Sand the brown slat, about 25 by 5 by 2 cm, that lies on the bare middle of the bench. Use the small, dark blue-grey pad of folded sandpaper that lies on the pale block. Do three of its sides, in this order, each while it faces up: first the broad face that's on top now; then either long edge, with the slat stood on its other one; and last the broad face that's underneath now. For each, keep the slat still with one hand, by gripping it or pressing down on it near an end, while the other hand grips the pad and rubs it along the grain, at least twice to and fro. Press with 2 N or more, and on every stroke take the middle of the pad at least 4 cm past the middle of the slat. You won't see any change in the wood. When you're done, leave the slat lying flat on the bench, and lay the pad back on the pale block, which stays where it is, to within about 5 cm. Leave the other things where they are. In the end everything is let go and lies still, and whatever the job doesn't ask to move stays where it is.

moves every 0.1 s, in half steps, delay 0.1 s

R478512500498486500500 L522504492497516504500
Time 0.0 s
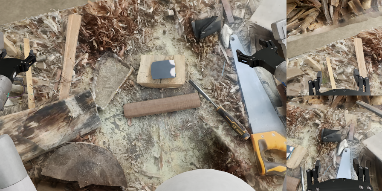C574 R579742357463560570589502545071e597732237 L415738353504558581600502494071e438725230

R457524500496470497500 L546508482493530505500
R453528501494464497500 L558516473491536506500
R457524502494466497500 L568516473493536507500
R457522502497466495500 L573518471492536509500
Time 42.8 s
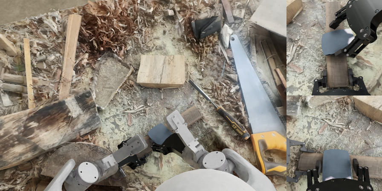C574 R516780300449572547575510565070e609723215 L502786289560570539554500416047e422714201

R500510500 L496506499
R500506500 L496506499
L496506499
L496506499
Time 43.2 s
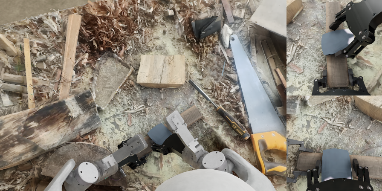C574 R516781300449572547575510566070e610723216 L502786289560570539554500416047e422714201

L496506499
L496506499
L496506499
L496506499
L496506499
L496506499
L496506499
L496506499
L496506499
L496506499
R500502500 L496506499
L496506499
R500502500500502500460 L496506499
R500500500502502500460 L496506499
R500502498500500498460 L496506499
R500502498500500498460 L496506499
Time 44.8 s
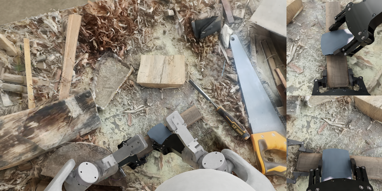C574 R516782300449572547575510566060e609723216 L502786289560570539554500416047e422714201

R500500502500500500460 L496506499
R500496502505502495490 L496506499
R502492500510504490490 L496506499
R498494500511508486490 L496506499
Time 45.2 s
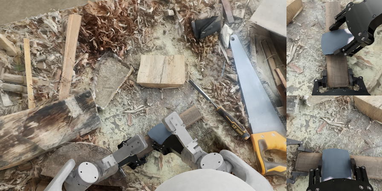C574 R516781300452572550576506565060e609724215 L502786289560570539554500416047e422714201

R496498499511508486490 L496506499
R494504499507504493490 L496506499
R496512497 L496506499
R498512498 L496506499
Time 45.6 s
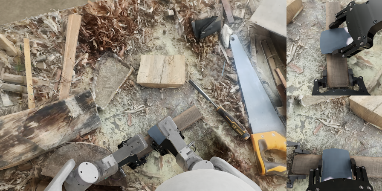C574 R516781300459572557578496562060e606724214 L502786289560570539554500416047e422714201

R498506498 L496506499
R501506496 L496506499
R501506496 L496506499
R501506496 L496506499
R501506496 L496506499
R501506496 L496506499
R501506496 L496506499
R501506496 L496506499
R501506496 L496506499
R501506496 L496506499
R501506496 L496506499
R501506496 L496506499
R501506496 L496506499
R486506487 L496506499
R472506478 L496506499
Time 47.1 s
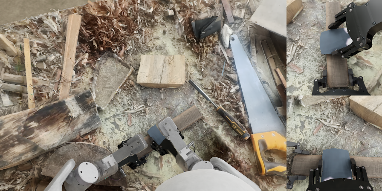C574 R516781301460571557579495561060e605724213 L502786289560570539554500416047e422714201

R455506467 L496506499
R447506457 L496506499
R482508478494498501490 L496506499
R522508504494498501490 L496506499
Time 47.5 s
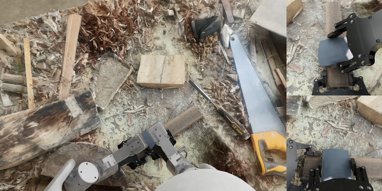C574 R509781297460571558579495561060e601725212 L502786289560570539554500416047e422714201

R552506526 L496506499
R571504542 L496506499
R574504547 L496506499
R578506548503502494490 L496506499
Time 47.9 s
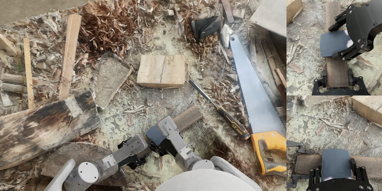C574 R516781301457572555578499563060e606724214 L502786289560570539554500416047e422714201

R578506548503502494490 L496506499
R576506547503502494490e531486508 L496506499
R571506542501502494490e524488505 L496506499
R568506538501502494490 L496506499
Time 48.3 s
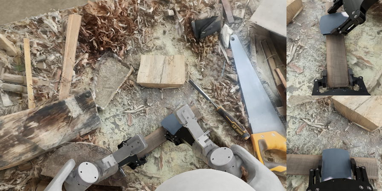C574 R528781309457571555578498563060e613722216 L502786289560570539554500416047e422714201

R525508509 L496506499
R485508485 L496506499
R452506464 L496506499
R431506448 L496506499
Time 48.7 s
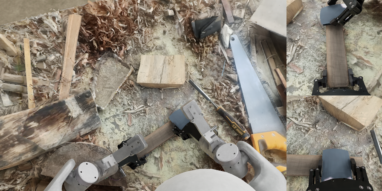C574 R532781312461571558579494561060e613721216 L502786289560570539554500416047e422714201

R427506443493498503490 L496506499
R429508444494498501490 L496506499
R427508443 L496506499
R433508446 L496506499
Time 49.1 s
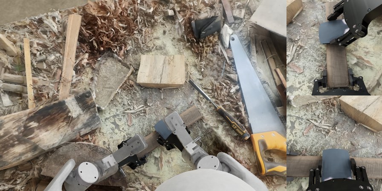C574 R518781302461571558579494561060e605724213 L502786289560570539554500416047e422714201

R440508452 L496506499
R446508455 L496506499
R485506481 L496506499
R523506507 L496506499
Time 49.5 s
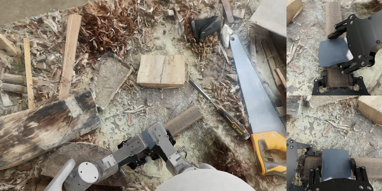C574 R509782296459572557579496562060e600725211 L502786289560570539554500416047e422714201

R554504529e528490501 L496506499
R571504542e534488504 L496506499
R575506545 L496506499
R575506545 L496506499
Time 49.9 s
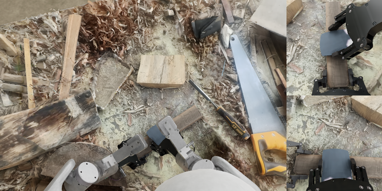C574 R517782301457572555578498563060e604724212 L502786289560570539554500416047e422714201

R576504547 L496506499
R578504548503502494490 L496506499
R573506545503502494490 L496506499
R567506542503502494490 L496506499
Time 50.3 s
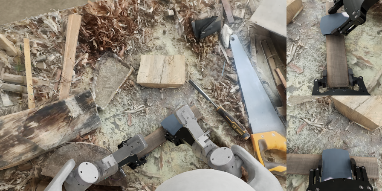C574 R528781309457572555578499563060e611722214 L502786289560570539554500416047e422714201

R524506513 L496506499
R486506487 L496506499
R454504467e463512479 L496506499
R432504450e456514475 L496506499
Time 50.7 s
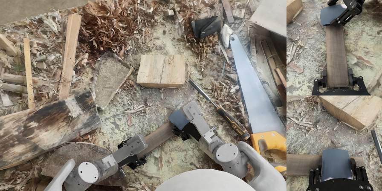C574 R532781311461571558579494561060e612721215 L502786289560570539554500416047e422714201

R429506444493500503490 L496506499
R431508446493498503490 L496506499
R429508446495498503490 L496506499
R435508447 L496506499
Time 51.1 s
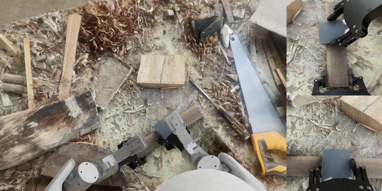C574 R519781304460571558579494561060e604724211 L502786289560570539554500416047e422714201

R438506449 L496506499
R444506454 L496506499
R485506483 L496506499
R525506509 L496506499
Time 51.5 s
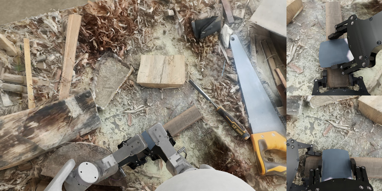C574 R509782296459571557579497561060e599725209 L502786289560570539554500416047e422714201

R555504531 L496506499
R571504544 L496506499
R574504547501502494490 L496506499
R576504547503502494490 L496506499
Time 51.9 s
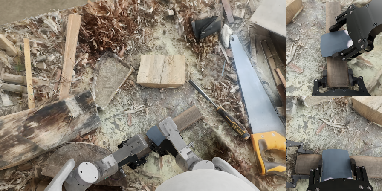C574 R516782301457572555578499562060e603724210 L502786289560570539554500416047e422714201

R576504547503502494490 L496506499
R573506545501502494490 L496506499
R553506533501502494490 L496506499
R547504530503502494490 L496506499
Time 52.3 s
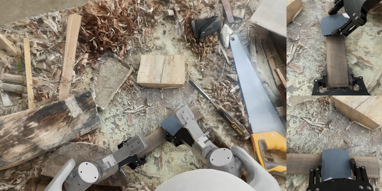C574 R528782308457572555578499562060e610722213 L502786289560570539554500416047e422714201

R540504524e510496502 L496506499
R540504524e506496501 L496506499
R528504514 L496506499
R506488499 L496506499
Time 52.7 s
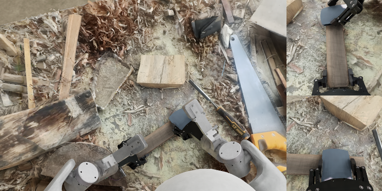C574 R534782312458571556578497562060e612721214 L502786289560570539554500416047e422714201

R490470490 L496506499
R485474491 L496506499
R492486498 L496506499
R498496500 L496506499
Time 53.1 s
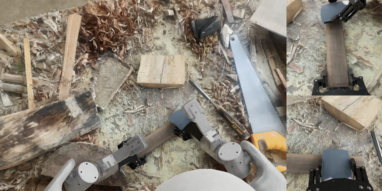C574 R533779311459572556579497562060e611721213 L502786289560570539554500416047e422714201

R500496502 L496506499
R500496502 L496506499
R500496502 L496506499
R500496502 L496506499
L496506499
L496506499
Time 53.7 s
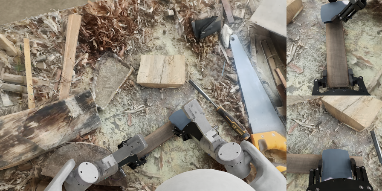C574 R533778311459572556579496562060e612721214 L502786289560570539554500416047e422714201

L496506499
L496506499
L496506499
L496506499
R496478509498484500490 L496504499500498500524
R493458517498468500490 L496504499500498500524
R491450545502462500490 L496502499500500500520
R487458557500460500490 L502494500500500500505
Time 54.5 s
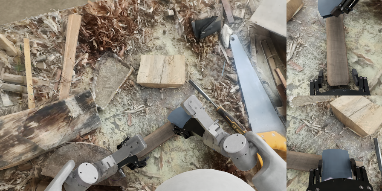C574 R531773312450573547568499573060e617720222 L501787289559571539555500417067e422714200

R488466571502462498490 L502484500
R486474573502462500490 L502472502
R484480572500462500490 L496458497
R485482577500462498490 L493446493
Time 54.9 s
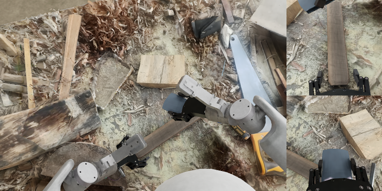C574 R527768323438573529544502590060e622718245 L501783289559571539555500417069e421712200

R483486578502462500490 L488442489
R484490581502462500490 L484444487
R483498576500462500490 L481448484
R479496577500464502490 L479450482
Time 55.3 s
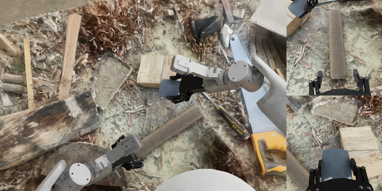C574 R523767335432573509516503599060e618713268 L498772288559571539555500417069e416706198

R478506573500464502490 L476452479
R478512569500464502490 L474452479
R481520555500480500490 L477460481
R483524546 L483468484
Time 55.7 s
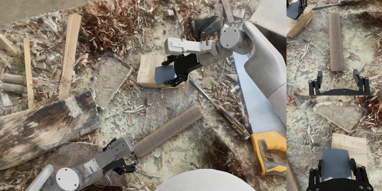C574 R519770348431572490490504599060e605709285 L492763284559571539555500417069e410697195

R490526520 L492482490
R494520509e486488518 L499494496
R497514504e497486514
R506510503
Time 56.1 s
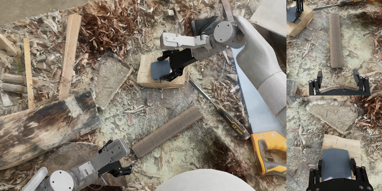C574 R517775352431572490489504599060e599708290 L490760282559571539555500417069e408692194

R506504503
R504502501
hold
hold
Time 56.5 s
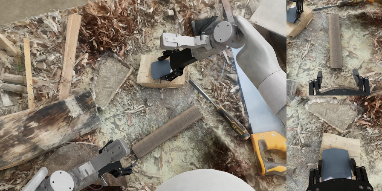C574 R517776353431572490489504599060e599707291 L491759282559571539555500417069e408692194

R502502500498500500514
R502502500498500500512
R500500500500500500509
hold
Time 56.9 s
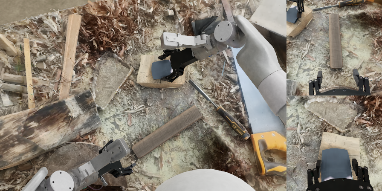C574 R518776353431572490490504599069e599707291 L491759282559571539555500417069e408692194

hold
hold
hold
R502488500
R502474500
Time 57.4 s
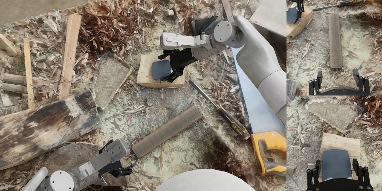C574 R517775353431572490490504599070e599707291 L491759282559571539555500417069e408692194

R509446498
R517424495
R542434492
R564452486e570466485
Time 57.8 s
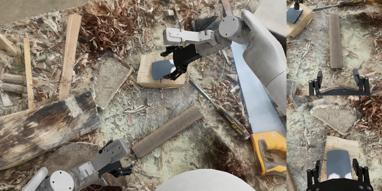C574 R520765351431572489489505599070e605704290 L491759282559571539555500417069e408692194

R558476487e557468489
R544488494
R517492497
R505498497
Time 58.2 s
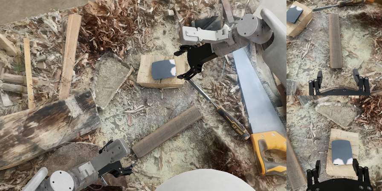C574 R530760349431572490490504599070e615700287 L491759282559571539555500417069e408692194

hold
hold
hold
hold
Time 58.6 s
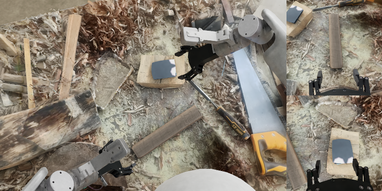C574 R530760349431572490490504599070e615700287 L491759282559571539555500417069e408692194

hold
hold
hold
hold
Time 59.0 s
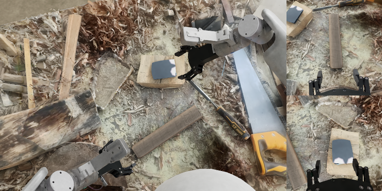C574 R530760349431572490490504599070e615700287 L491759282559571539555500417069e408692194

hold
hold
hold
hold
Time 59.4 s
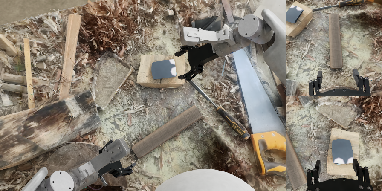C574 R530760349431572490490504599070e615700287 L491759282559571539555500417069e408692194

hold
hold
hold
hold
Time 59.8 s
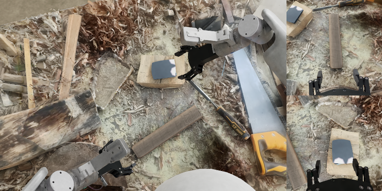C574 R530760349431572490490504599070e615700287 L491759282559571539555500417069e408692194

done
